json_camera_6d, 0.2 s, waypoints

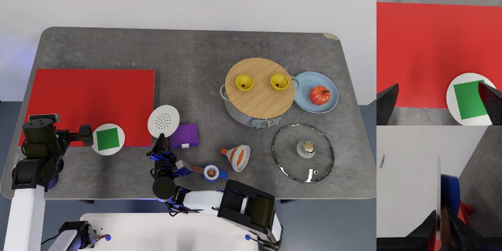R -81 38 866, -4 -92 40, 39 35 85, 11. L -348 9 798, -8 -38 92, 100 -6 6, 87. Camera 993, 3 -38 -92
{"right": {"position": [-0.081, 0.038, 0.866], "rotation": [0.919, -0.190, -0.344, 0.391, 0.353, 0.850], "gripper": 0.011}, "left": {"position": [-0.348, 0.009, 0.798], "rotation": [-0.034, -0.923, -0.383, 0.997, -0.060, 0.056], "gripper": 0.087}}

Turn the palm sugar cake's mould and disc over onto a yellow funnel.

{"right": {"position": [-0.053, 0.023, 0.860], "rotation": [0.828, -0.294, -0.477, 0.550, 0.266, 0.792], "gripper": 0.000}, "left": {"position": [-0.348, 0.009, 0.798], "rotation": [-0.033, -0.923, -0.383, 0.997, -0.060, 0.057], "gripper": 0.088}}
